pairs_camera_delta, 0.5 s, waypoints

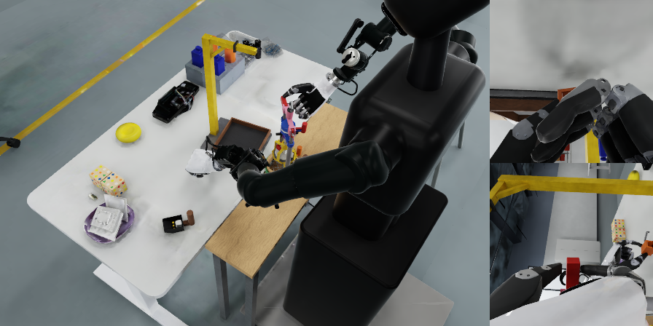R 123 -205 1315, -99 3 -11, -7 59 80, 19, tips -15 123 191, -16 171 200, -26 128 150, -48 134 143, -69 139 137. L -121 -3 1407, 22 -8 97, -95 -24 19, 26, tips 58 132 192, 60 181 201, 60 135 146, 80 139 136, 101 145 128. Camera 1143, 0 -62 -78

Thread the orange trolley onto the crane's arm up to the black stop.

R: rotation rx=+0.1 ry=+0.0 rz=+0.1 grip=+5 thumb thumb_x=+0 thumb_y=+0 thumb_z=+0 index index_x=+0 index_y=-1 index_z=+0 | L: position x=+8 y=-16 z=-25 rotation rx=+0.0 ry=+2.5 rz=+2.4 grip=-26
